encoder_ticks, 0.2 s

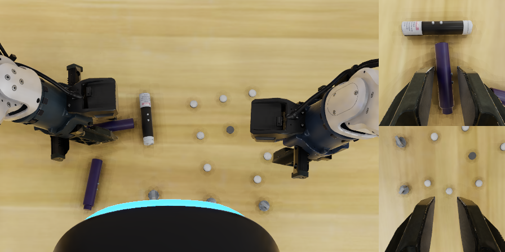R joints -70 -70 97 -22 53 32 28, 221 -105 52, 0 37 -93, 100 -6 -2, 20. L joints -40 53 -65 3 -26 22 -46, 256 86 12, 4 -58 -82, -100 -9 2, 21. Camera 0 1 842, 30 -1 -95, 1 -100 1
1246,1251,3156,1794,2646,2417,2371,20,1590,2650,1304,2077,1750,2304,1524,21

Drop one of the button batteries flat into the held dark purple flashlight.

1246,1251,3156,1794,2646,2417,2371,20,1532,2631,1281,2027,1762,2445,1535,21
